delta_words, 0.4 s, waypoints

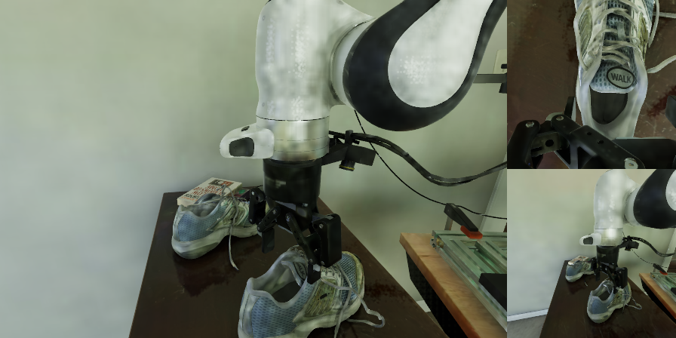R 51 278 356, 1 100 -1, 63 -1 -77, 88. Camera 393, 0 34 94, 100 0 0

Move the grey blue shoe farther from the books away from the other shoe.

R right 6 up 46 away 4 cw 1 open 1
